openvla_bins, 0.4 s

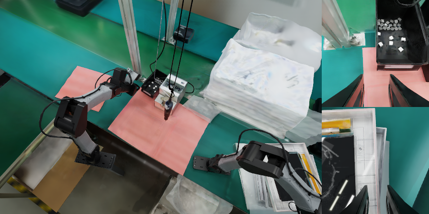R 624 447 738, 54 38 75, -1 89 -45, 25. L -150 -123 1036, 44 -14 89, 80 50 -32, 34. Camera 974, 2 -46 -89

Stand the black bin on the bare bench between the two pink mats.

137 64 117 128 89 146 66 142 120 146 136 133 125 90
